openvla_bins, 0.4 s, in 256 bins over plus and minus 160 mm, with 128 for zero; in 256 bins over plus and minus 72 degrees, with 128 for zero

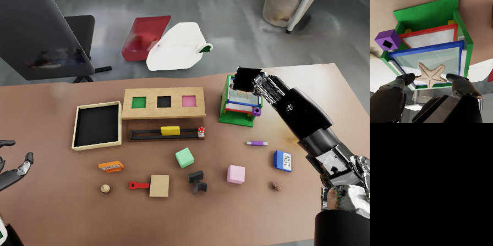R 212 -118 664, 19 -1 98, -93 -33 18, 54, tips 15 10 151, 2 85 147, -6 34 79, -21 38 75, -39 42 75. L -426 69 487, 29 -57 77, -75 -63 -18, 39, tips -45 14 140, -33 75 137, -20 31 71, -5 35 68, 12 40 69. Camera 667, 0 -46 -89

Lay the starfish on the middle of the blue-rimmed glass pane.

128 129 129 128 128 128 29 128 128 128 128 128 128 128 128 128 128 128 128 128 128 128 128 128 128 128 128 128 100 128 128 128 128 128 128 128 128 128 128 128 128 128 128 128
